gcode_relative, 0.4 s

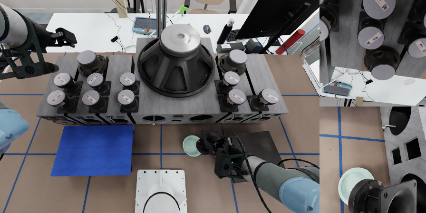R 220 -228 230, 43 22 -87, 90 -12 42, 11. L 516 341 496, 59 16 -80, -27 96 0, 87. Camera 165 11 811, 39 -1 -92, -1 -100 1

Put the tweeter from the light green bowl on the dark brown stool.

T1 G91 G1 X-0.2 Y1.0 Z-0.6 A-0.1 B0.0 C-0.1 S0.5
T2 G91 G1 X0.0 Y0.0 Z0.0 A0.0 B0.0 C0.0 S87.6
